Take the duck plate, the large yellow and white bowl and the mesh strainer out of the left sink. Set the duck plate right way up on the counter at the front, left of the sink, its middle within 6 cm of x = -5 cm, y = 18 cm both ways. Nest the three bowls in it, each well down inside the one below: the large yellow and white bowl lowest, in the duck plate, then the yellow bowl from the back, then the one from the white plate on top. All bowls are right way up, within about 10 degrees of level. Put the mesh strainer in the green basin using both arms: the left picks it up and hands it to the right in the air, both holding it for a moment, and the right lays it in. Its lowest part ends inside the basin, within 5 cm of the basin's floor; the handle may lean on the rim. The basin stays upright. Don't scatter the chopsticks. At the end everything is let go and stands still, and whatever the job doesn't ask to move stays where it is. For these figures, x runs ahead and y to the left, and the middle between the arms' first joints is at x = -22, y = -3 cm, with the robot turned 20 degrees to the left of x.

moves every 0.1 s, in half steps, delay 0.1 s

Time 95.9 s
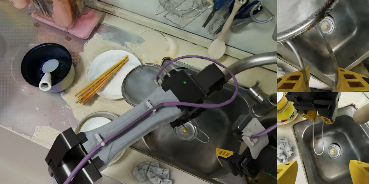C570 R554648271447570549569502572063 L534670292516599504588483544031

R482504510499492496500 L479476480476482501490
R486504511501494496500 L484476485480484500490
R488504511501494496500 L487478488484486499490
R494504510 L492484490486490501490
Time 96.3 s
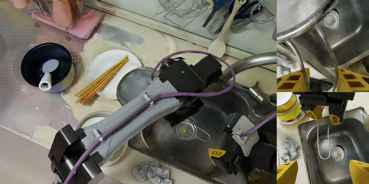C570 R550648271444570544563503577063 L532666291516599495585488551031

R494504510501496496500 L490486490486490501490
R492504510501496496500 L490484490488488501490
R490504510501494496500 L490482492488488501490
R496504511 L490486492490490502490
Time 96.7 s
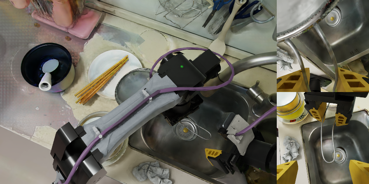C570 R547648271442570541560503580063 L531665291517598491583490554031

R502504510 L494490491492492502490
R506504509 L494496491494494501490
R506504509 L494498491494494501490
R506504509 L494496493496494501490
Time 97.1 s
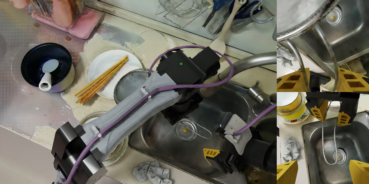C570 R546648271442571540559502581063 L531663291517598490583491556031

R506504509 L494498493496494501490
R504504507 L495498495
R503504505 L495498495
R502504502 L495498497
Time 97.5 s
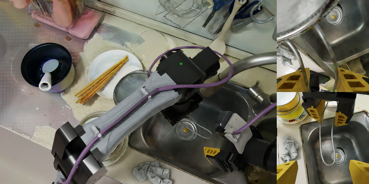C570 R547649272443571541559501580063 L531663290517598489581492558031

L495498497
L498498498
L498498498
L498498498
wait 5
L498496500
L500496500
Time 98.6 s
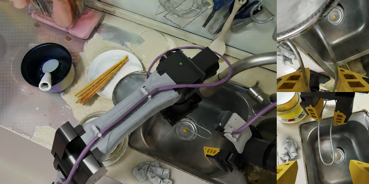C570 R547649273443571541559501580063 L530664290517598488581493558031

R504508501504496507500 L500496500
R511514502507492513500 L500496498
R501522506510488516500 L500496498
R486522513512484518500 L500496500
R470518515511486514500 L500494500
